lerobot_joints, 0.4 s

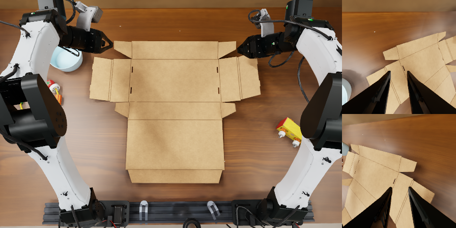R joints -7 127 101 -44 -33 -18, 505 -216 106, 34 52 -79, 35 -84 -41, 34. L joints 10 129 109 -50 34 22, 516 237 126, 36 -52 -78, -39 -84 38, 34. Camera 65 30 788, 30 0 -95, -1 -100 0
{"right_j1.pos": -7.5, "right_j2.pos": 126.5, "right_j3.pos": 100.5, "right_j4.pos": -43.9, "right_j5.pos": -32.8, "right_j6.pos": -17.6, "right_grip.pos": 36, "left_j1.pos": 10.3, "left_j2.pos": 129.2, "left_j3.pos": 108.7, "left_j4.pos": -50.4, "left_j5.pos": 34.2, "left_j6.pos": 22.1, "left_grip.pos": 36}

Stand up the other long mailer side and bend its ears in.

{"right_j1.pos": -7.1, "right_j2.pos": 132.1, "right_j3.pos": 112.2, "right_j4.pos": -48.6, "right_j5.pos": -29.4, "right_j6.pos": -9.6, "right_grip.pos": 42, "left_j1.pos": 9.8, "left_j2.pos": 137.1, "left_j3.pos": 121.5, "left_j4.pos": -56.0, "left_j5.pos": 31.8, "left_j6.pos": 14.3, "left_grip.pos": 43}
